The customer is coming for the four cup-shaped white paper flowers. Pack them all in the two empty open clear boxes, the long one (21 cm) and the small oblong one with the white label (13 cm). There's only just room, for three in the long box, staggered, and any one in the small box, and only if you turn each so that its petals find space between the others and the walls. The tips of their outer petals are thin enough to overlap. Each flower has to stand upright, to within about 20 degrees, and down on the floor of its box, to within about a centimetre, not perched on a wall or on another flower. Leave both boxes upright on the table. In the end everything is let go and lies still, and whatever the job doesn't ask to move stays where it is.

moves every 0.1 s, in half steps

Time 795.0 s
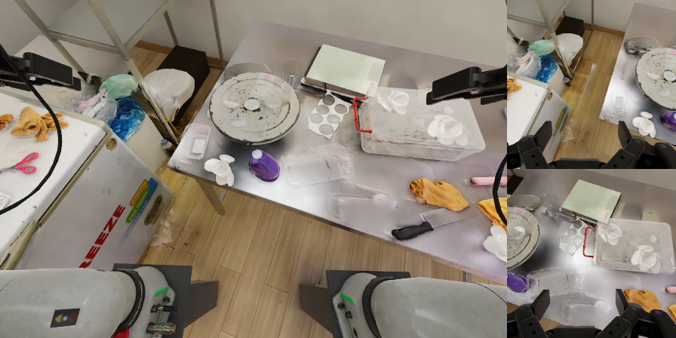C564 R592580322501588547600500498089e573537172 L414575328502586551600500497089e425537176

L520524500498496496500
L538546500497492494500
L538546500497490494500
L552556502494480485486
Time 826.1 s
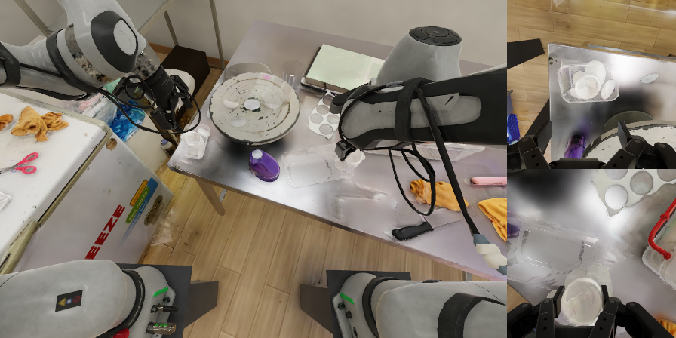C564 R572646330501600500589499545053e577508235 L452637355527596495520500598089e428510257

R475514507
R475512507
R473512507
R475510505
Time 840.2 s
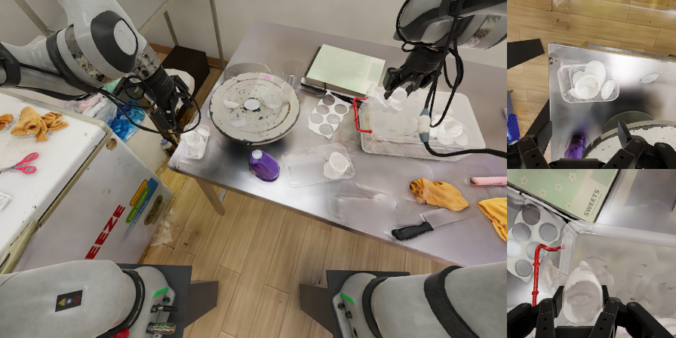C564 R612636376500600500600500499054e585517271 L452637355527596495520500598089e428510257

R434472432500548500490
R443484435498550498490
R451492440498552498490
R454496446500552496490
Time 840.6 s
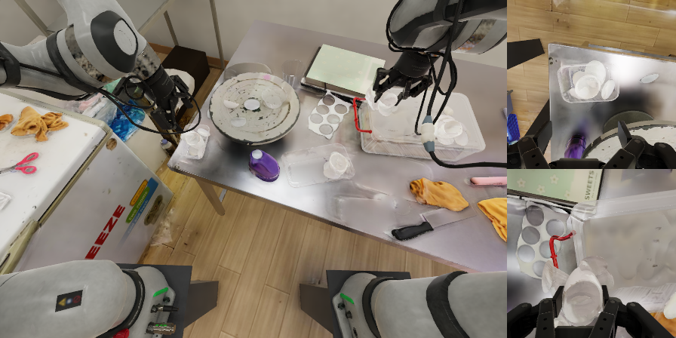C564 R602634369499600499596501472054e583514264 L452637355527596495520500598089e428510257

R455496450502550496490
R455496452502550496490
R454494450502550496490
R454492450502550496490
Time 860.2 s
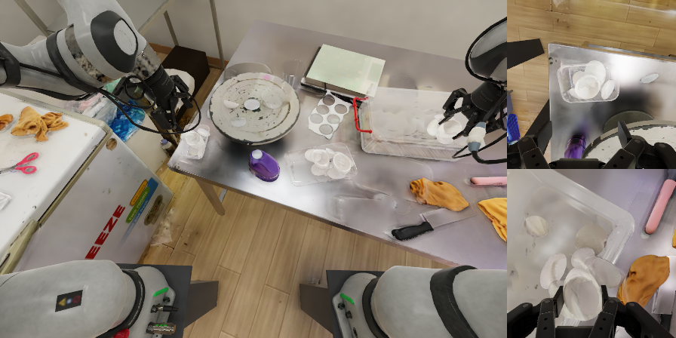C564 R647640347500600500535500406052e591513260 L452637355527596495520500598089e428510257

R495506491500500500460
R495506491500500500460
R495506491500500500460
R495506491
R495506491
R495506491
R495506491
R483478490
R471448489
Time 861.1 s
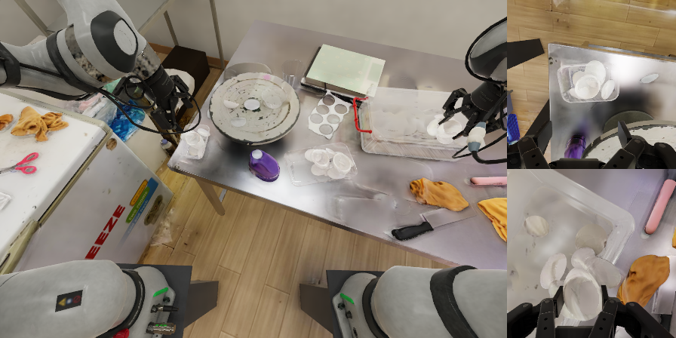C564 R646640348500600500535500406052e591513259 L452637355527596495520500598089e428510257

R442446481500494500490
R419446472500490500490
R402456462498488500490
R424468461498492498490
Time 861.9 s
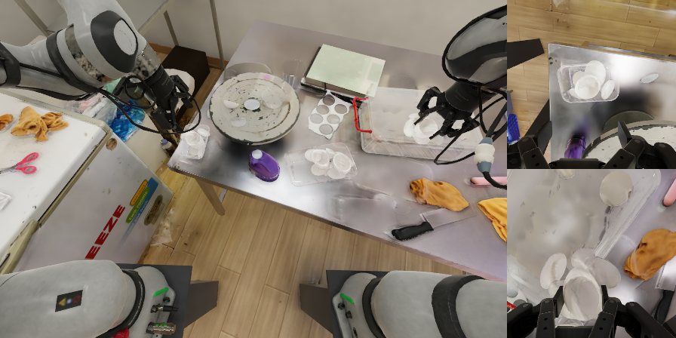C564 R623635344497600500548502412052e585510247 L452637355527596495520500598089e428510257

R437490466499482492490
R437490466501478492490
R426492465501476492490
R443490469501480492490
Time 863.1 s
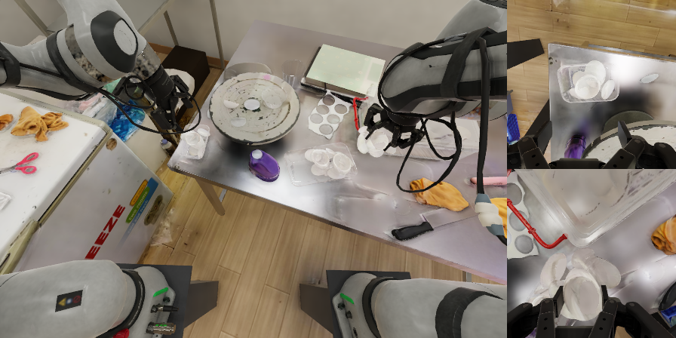C564 R588638335498600498573501432052e579508235 L452637355527596495520500598089e428510257

R441490473503478494490
R437490472505478495490
R425492471504474496490
R440492477504480496490
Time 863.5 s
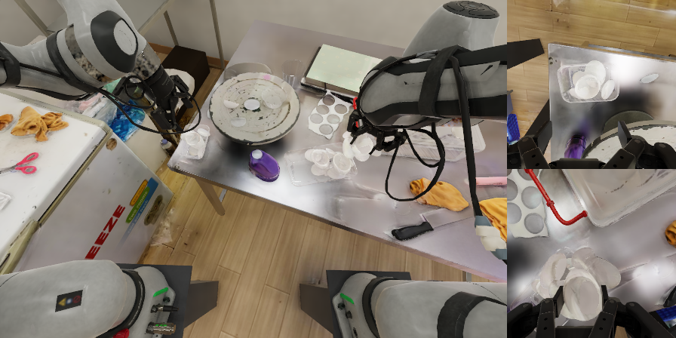C564 R578639333499600498580500441052e578508233 L452637355527596495520500598089e428510257

R436492476504480496490
R430492476504478498490
R416492474504476498490
R434490476502482500490
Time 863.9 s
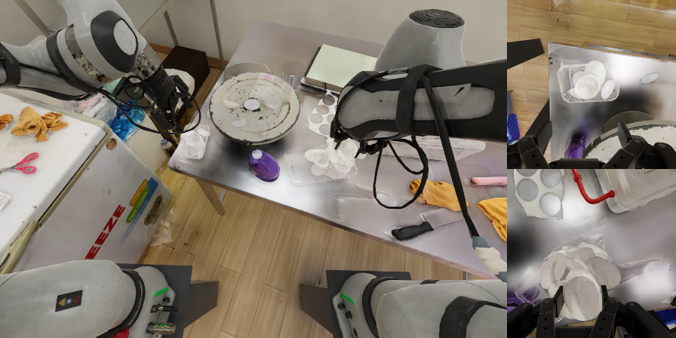C564 R567640330500600499587499450052e577508231 L452637355527596495520500598089e428510257

R432492476502480500490
R430492476504480500490
R418494474504476500490
R434492478504482500490
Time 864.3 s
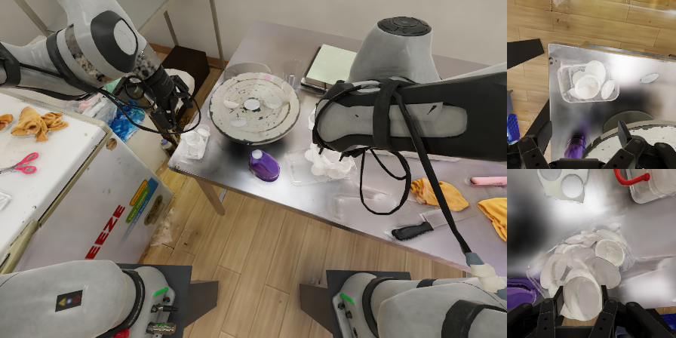C564 R555641327500600499592499460052e576508230 L452637355527596495520500598089e428510257

R440498479504486500490
R450504482502490500490
R452508484502492500490
R455510487502492500490
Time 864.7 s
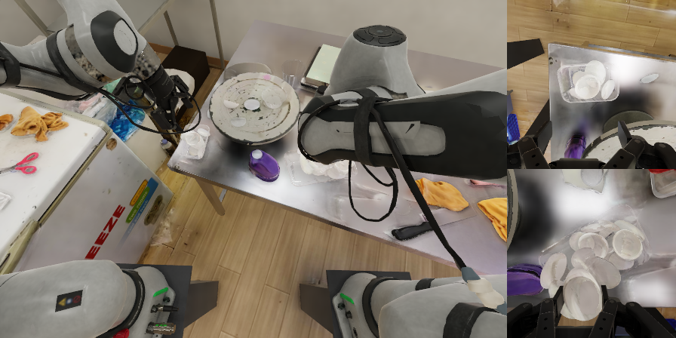C564 R547642325500600500594500467052e575508230 L452637355527596495520500598089e428510257

R463508490
R473514493
R482518496
R486520498
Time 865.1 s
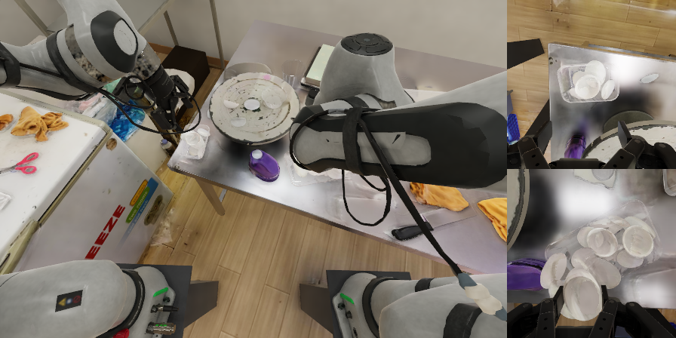C564 R544644324500600500595500470052e575508231 L452637355527596495520500598089e428510257

R488522499
R486520498
R486520498
R486516496
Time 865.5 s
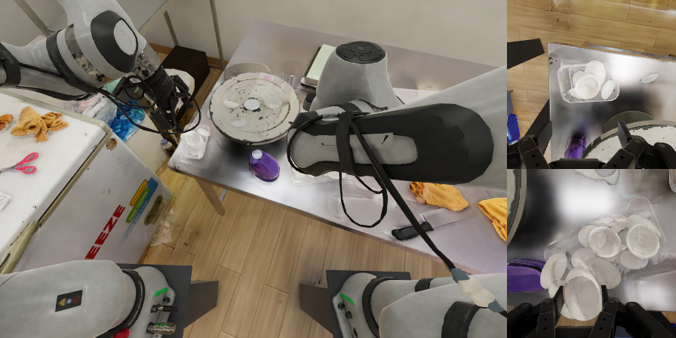C564 R543647324500600500595500470052e574508234 L452637355527596495520500598089e428510257

R488510497
R492506497
R494502499
R494500499
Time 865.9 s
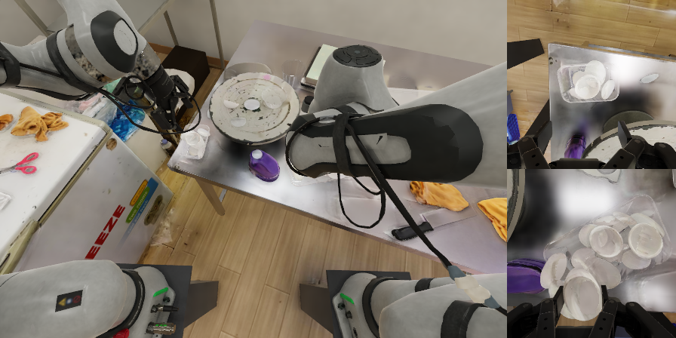C564 R542648323500600500595500470052e574508235 L452637355527596495520500598089e428510257

R494498499
R494498499
R494498499
R494498499
R494498499
R494498499
R496498500
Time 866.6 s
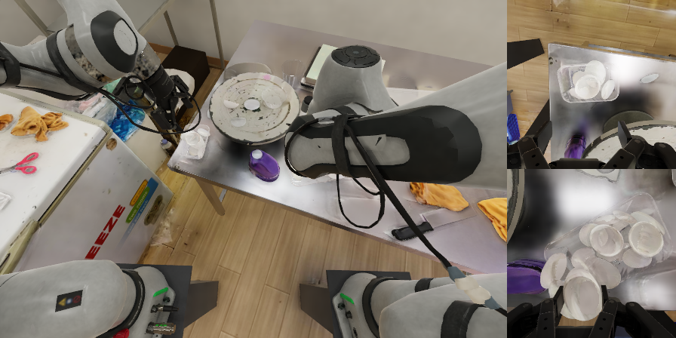C564 R541648323500600500595500468052e574508235 L452637355527596495520500598089e428510257

hold
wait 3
R504502502500496500490
R505504507500494500490
R505514507500494500490
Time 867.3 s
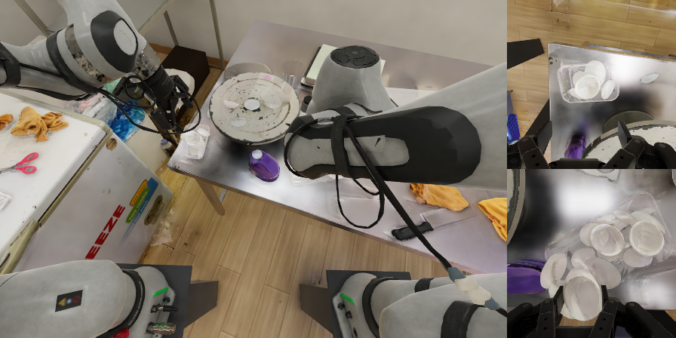C564 R541648323500600500595500468052e574508236 L452637355527596495520500598089e428510257

R505522505500494500490
R506530503500494500490
R508536501498494500490
R508538501498494498490
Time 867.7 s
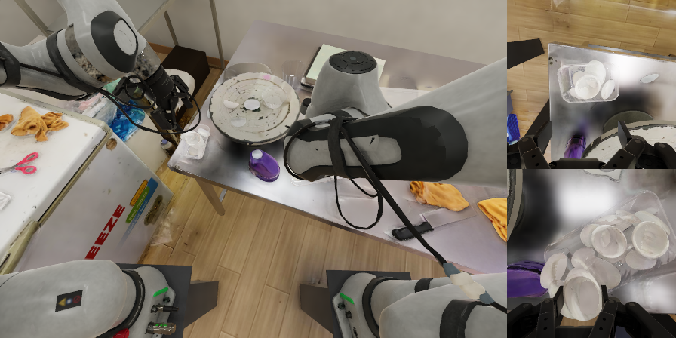C564 R541651324500600501595501468052e573508238 L452637355527596495520500598089e428510257

R508538501498494498490
R508538501498494498490
R510536501500494498490
R510536501500494498490
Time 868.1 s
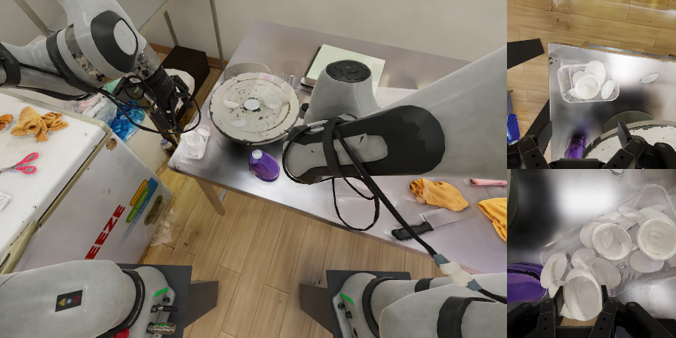C564 R540655324499600500595501467052e572509243 L452637355527596495520500598089e428510257

R512536501500494498490
R512534499500494496490
R512532501498494496490
R512526501498494496490
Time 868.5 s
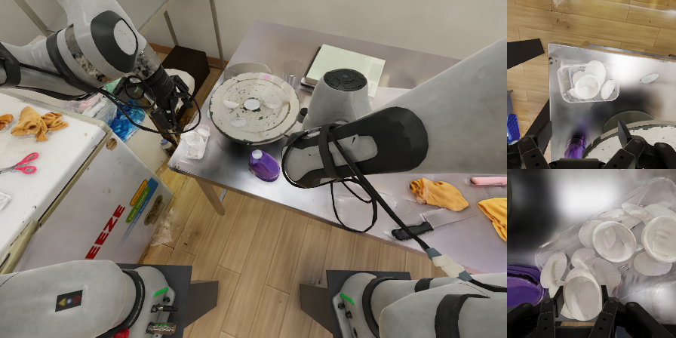C564 R540659324499600500595501467052e571509247 L452637355527596495520500598089e428510257

R512524501500494496490
R514522504500494496490
R514522504500494496490
R514520502500494496490
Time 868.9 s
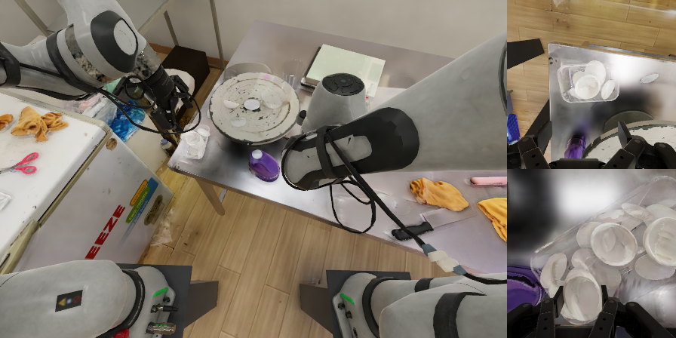C564 R540661324499600500595501468052e571510249 L452637355527596495520500598089e428510257

R514516504500494496490
R514514504500494496490
R516510504500494496490
R516508504500494496490
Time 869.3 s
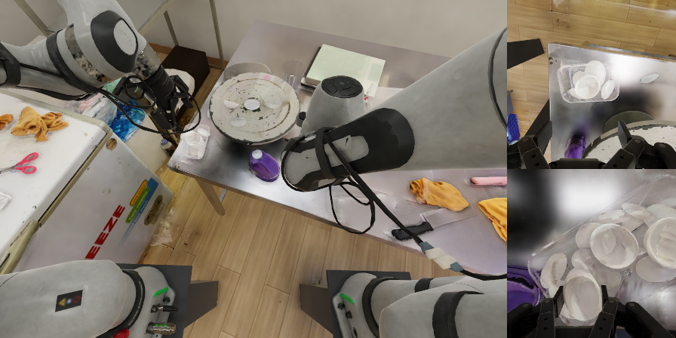C564 R540663324498600500595501468052e570510251 L452637355527596495520500598089e428510257

R516506504500494496490
R516506504500494496490
R516506504500494496490
R516506504500494496490
R516506504500494496490
R512506503
R508506501
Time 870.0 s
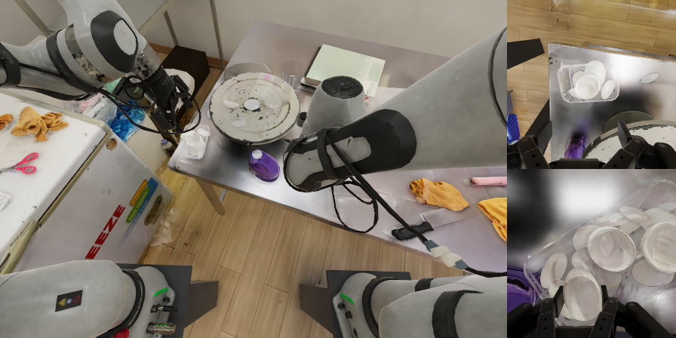C564 R542663324500600500595500470052e571510251 L452637355527596495520500598089e428510257

R504504500
hold
hold
hold
hold
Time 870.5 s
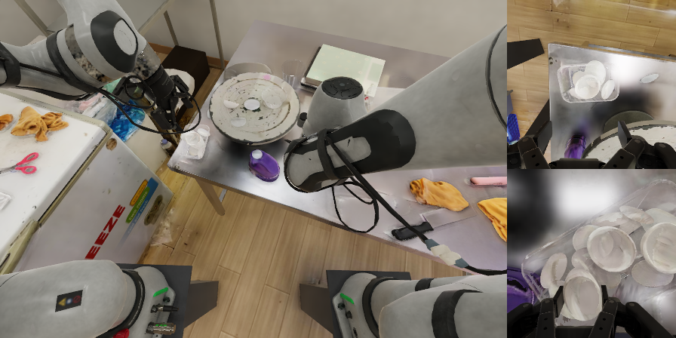C564 R542664324500600500595500470052e571510252 L452637355527596495520500598089e428510257

R500500500500500500514
R500500500500500500509
R500500500500500500509
hold
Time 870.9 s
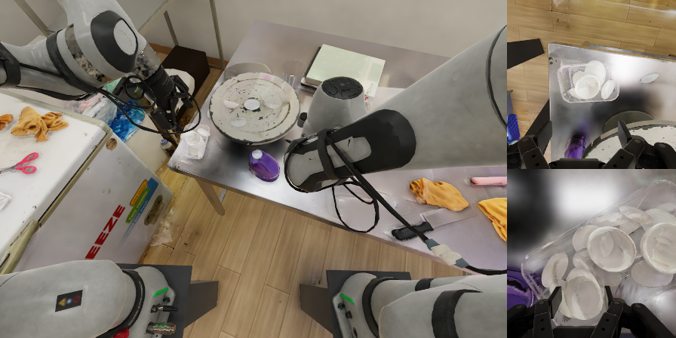C564 R542664324500600500595500470061e571510252 L452637355527596495520500598089e428510257

hold
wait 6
R500478500
R500458500
R500424500500500500528
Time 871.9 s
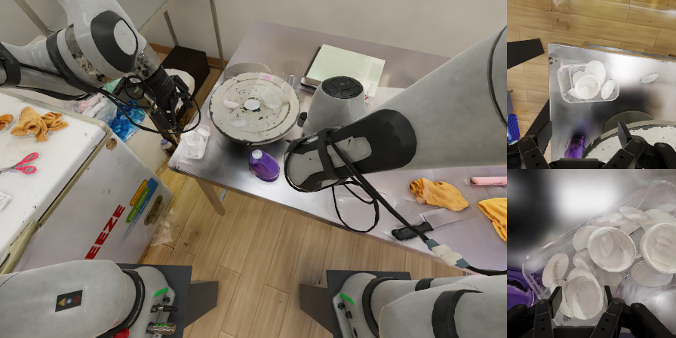C564 R542663324500600500595500470062e571510250 L452637355527596495520500598089e428510257

R500392498500500500528
R498370498500500500526
R497360494502500502513
R495370489
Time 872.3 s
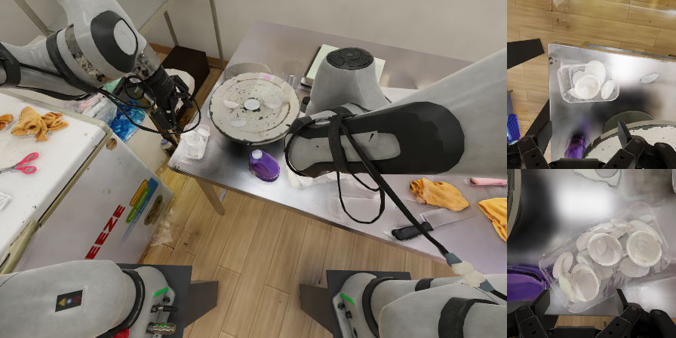C564 R543648326503600501595497470089e573509238 L452637355527596495520500598089e428510257

R491386487
R488422484497500506500
R486454486497500508500
R483476488495500507500
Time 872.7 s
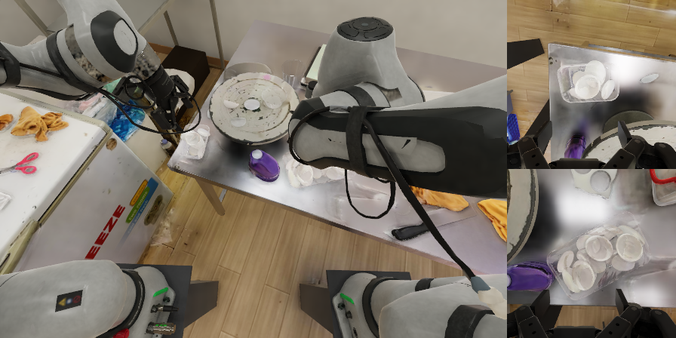C564 R544637326504600503595497470089e575509227 L452637355527596495520500598089e428510257

R481486488495500509500
R481488488493500509500
R481488488495500509500
R481488488495500509500
R481488488495500509500
R481488488495500509500
R481488488495500509500
R483488490495500507500
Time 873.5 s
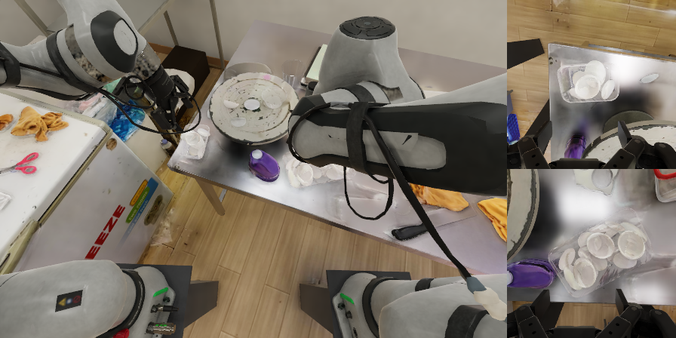C564 R543637324502600501595498470089e575509227 L452637355527596495520500598089e428510257

R489488495
R492488497
R494492497
R494492497
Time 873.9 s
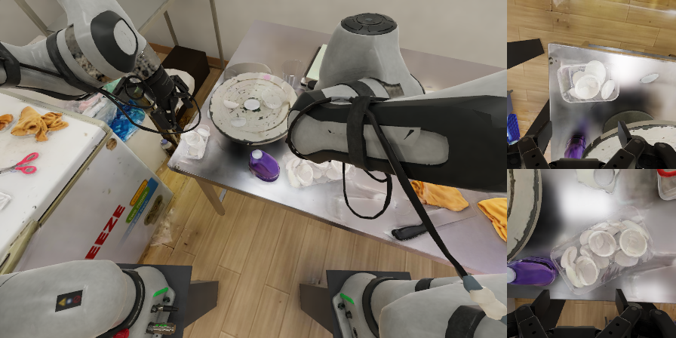C564 R542637324501600500595499470089e575509227 L452637355527596495520500598089e428510257

R496494498
R496494498
R496494498
R496494498
R496494498
R496494498
R496494498
R498496500
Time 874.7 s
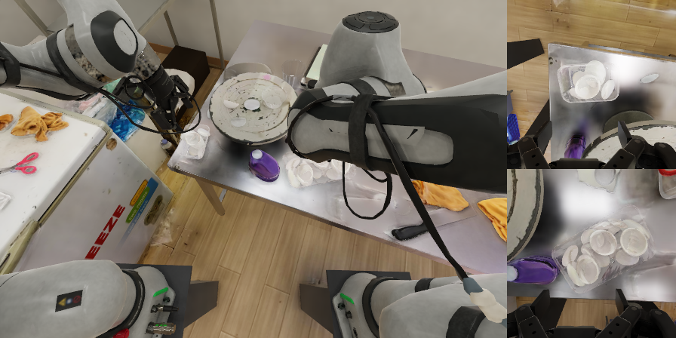C564 R542636324500600500595500470089e576509226 L452637355527596495520500598089e428510257

hold
hold
hold
hold
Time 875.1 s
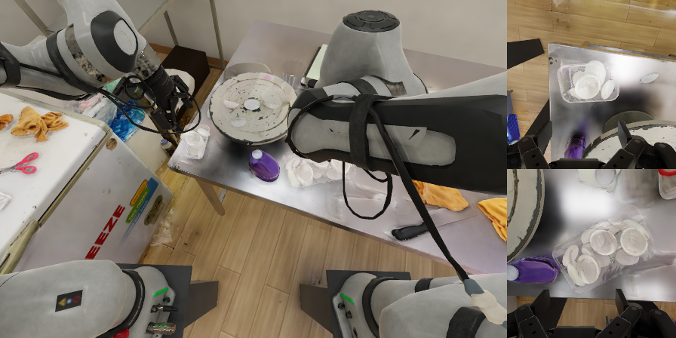C564 R542636324500600500595500470089e576509226 L452637355527596495520500598089e428510257

hold
hold
hold
hold
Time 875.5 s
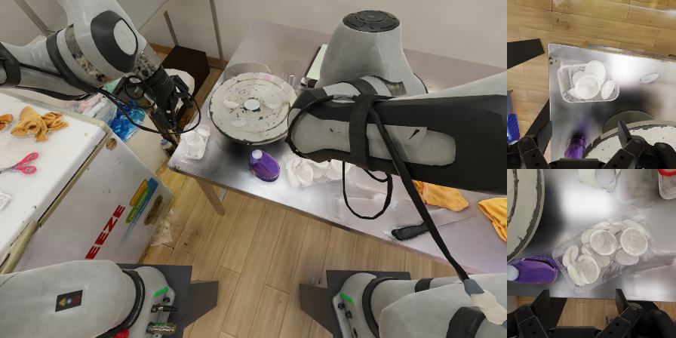C564 R542636324500600500595500470089e576509226 L452637355527596495520500598089e428510257

hold
hold
hold
hold
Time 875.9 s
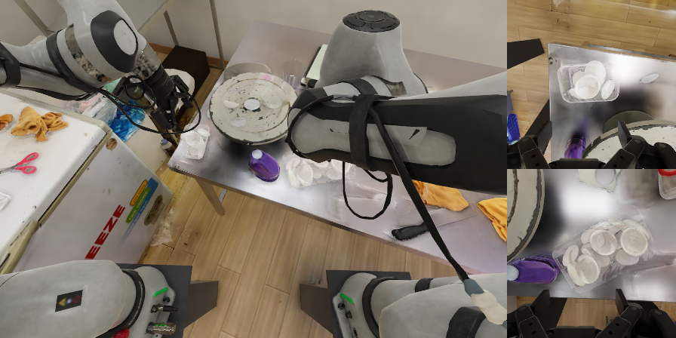C564 R542636324500600500595500470089e576509226 L452637355527596495520500598089e428510257

done
